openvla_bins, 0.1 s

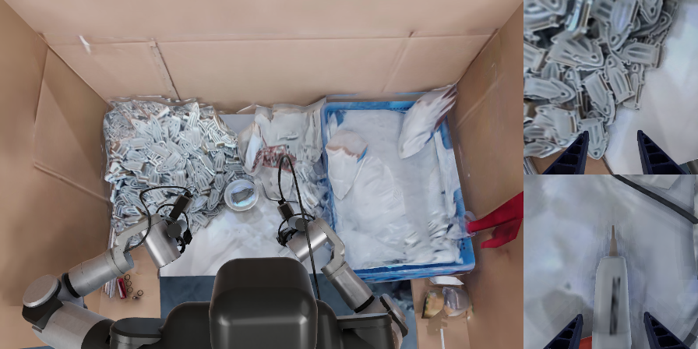R 100 190 1361, -16 0 99, 89 -44 14, 52. L -261 165 1239, -1 -1 100, 89 45 2, 42. Camera 1369, -1 -34 -94

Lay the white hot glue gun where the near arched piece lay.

128 128 129 128 128 128 126 128 128 128 128 128 128 104
